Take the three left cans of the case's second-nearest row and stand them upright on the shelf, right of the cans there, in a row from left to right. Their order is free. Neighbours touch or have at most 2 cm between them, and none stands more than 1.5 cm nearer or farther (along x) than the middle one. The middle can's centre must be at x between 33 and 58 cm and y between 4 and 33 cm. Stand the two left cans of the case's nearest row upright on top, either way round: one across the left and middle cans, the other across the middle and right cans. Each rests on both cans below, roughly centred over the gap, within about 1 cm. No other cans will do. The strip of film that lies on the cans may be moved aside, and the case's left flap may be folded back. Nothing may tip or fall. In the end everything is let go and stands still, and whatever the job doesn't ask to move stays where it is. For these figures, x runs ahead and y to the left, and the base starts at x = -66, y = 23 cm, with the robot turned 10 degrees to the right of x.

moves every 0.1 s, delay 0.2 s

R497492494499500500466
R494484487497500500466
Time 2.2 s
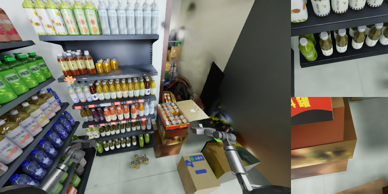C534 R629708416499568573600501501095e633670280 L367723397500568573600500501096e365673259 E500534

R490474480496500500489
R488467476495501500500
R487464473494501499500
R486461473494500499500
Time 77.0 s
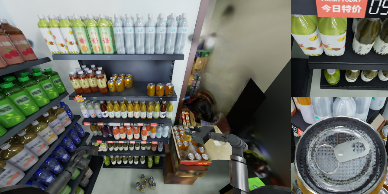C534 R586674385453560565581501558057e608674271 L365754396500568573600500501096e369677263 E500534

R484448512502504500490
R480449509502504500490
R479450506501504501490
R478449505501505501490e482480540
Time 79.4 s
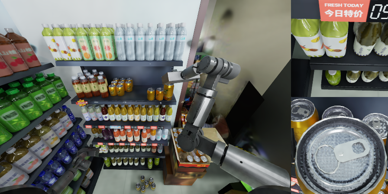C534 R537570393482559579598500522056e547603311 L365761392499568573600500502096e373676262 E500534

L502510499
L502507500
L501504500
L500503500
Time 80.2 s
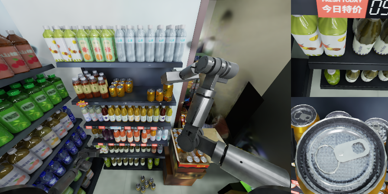C533 R538567395483559579598500521056e548599313 L367761395500568573600500501096e375671267 E500534

R498500505e501499501
R492500518e503497504
R486502532500500499490e505495509
R482506542e507494512 Le499502498
R478510545e508493514 Le498506496
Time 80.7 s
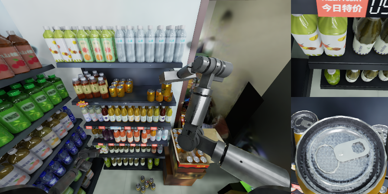C533 R534567403484558580598499521056e549598315 L367761395500568573600500501096e376670268 E500534

R475514544e508493516 Le497509495
R476515540e509494518 Le495514492
R481514529499500501490e508497517 L501502500e493519489
R490508516e505500515 L502503500e491524486
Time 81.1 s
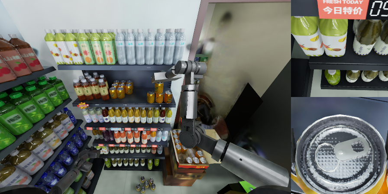C534 R525582422483558580598499522056e553603317 L367769394499568573600500502096e379675269 E500534

R497503506e503503512 L502505499e490528484
Re502505511 L501505499e490530483
Re502505511 L501504500e489531482
Re502506511 L501502500e488531482
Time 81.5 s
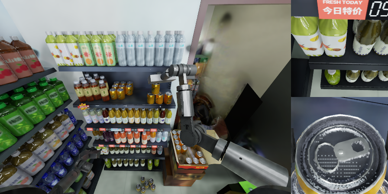C534 R519586429483558579598500521056e551604321 L365772396499568573600500501096e377675273 E500534

Re502506511 Le488531480
Re501506511 Le487531480
Re501506511 Le487531480
Re501506511 Le487531480
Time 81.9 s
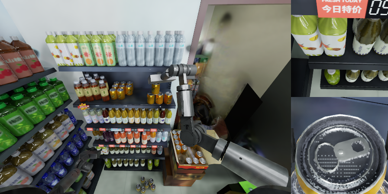C534 R519586429483558579598500521056e551604321 L365772396499568573600500501096e377675273 E500534

Re501506511 Le487531480
R500500499
R500501499
R500502499
Re512505512
R500501500e515506515
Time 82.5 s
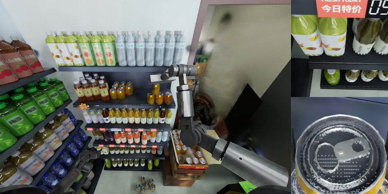C534 R519587428483558579598500521056e552605322 L365772396499568573600500501096e377675273 E500534

R503502502
R500502500
R500502500
R500500500
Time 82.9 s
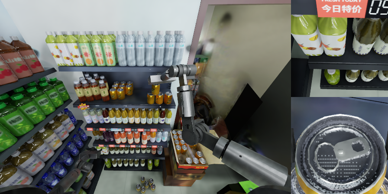C534 R519587429483558579598500521056e555607324 L365772396499568573600500501096e377675273 E500534

hold
R500500500
hold
R500499500500500500514
R500499500500500500506
hold
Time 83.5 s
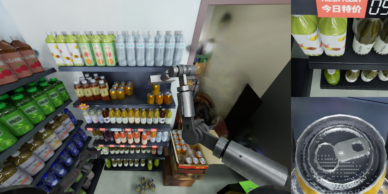C534 R519588429483558579598500521061e555607324 L365772396499568573600500501096e377675273 E500534

R500500500500500500495
hold
hold
hold
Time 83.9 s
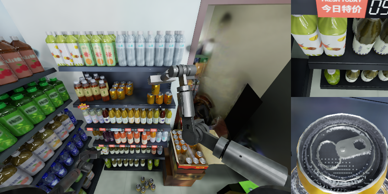C534 R519588429483558579598500521063e555606324 L365772396499568573600500501096e377675273 E500534

hold
R502492492
R504485484
R505475473
R507468465
R500481478
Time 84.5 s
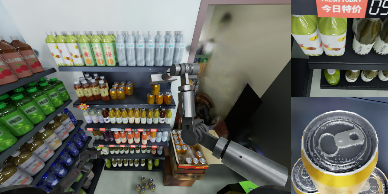C534 R522581422484558580598499521062e552605321 L365772396499568573600500501096e377675274 E500534

R500493497e503498503 L500498501
Re505503506
L500502499
hold
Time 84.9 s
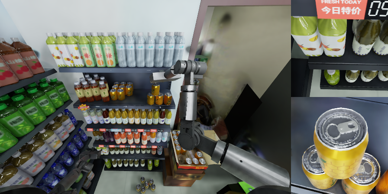C534 R524578415483558580598500521062e548603314 L366774396500568573600500500096e378675274 E500534

Re504502504
Re505503506
Re505503506
Re505502505
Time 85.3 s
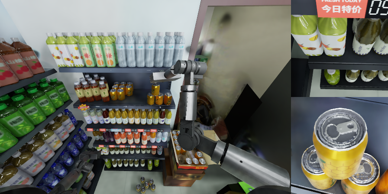C534 R524578415483558580598500521062e548603315 L366774396500568573600500500096e378675274 E500534

R501500500e500500500
R505502503500500502500e504502504
R510504507499500504500e509505509
R516505509498500505500e515507514
R521505511499499506500e519510518
R526506513499499507500e525514520
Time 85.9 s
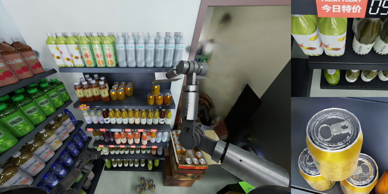C534 R528580418479558579597507522062e553606319 L366774396500568573600500500096e378675274 E500534

R531506513499499507500e529515522
R535505512500499508500e534517523
R539505509501498508500e539520523
R542504506501498507500e543520522
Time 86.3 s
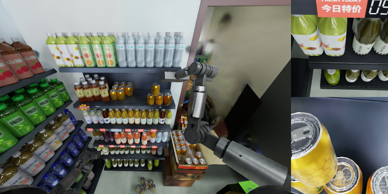C534 R541582422469555578595518525062e567612328 L366774396500568573600500500096e378675274 E500534

R544503503502497506500e548520521
R545501498503496505500e552520519
R546502492503495504500e555519516
R546503488503495502500e558518513
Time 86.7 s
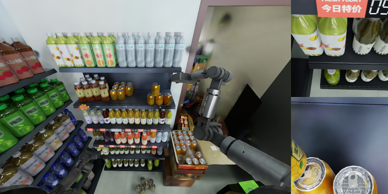C534 R557582422460550577592526530062e584620335 L366774396500568573600500500096e378675274 E500534

R544503482503494500500e560517509
R543505477504494498500e560515505
R540507473504493497500e559514500
R537509470503493495500e558511498
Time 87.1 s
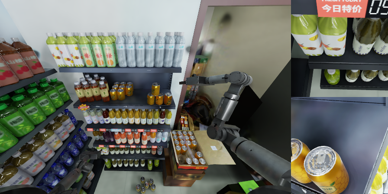C534 R577584412451545575587524543062e613628339 L366774396500568573600500500096e378675274 E500534

R534511467502493493500e557508495
R531513465501493492500e555506492
R529515466501494492500e550505490
R526516465501493491500e546504488
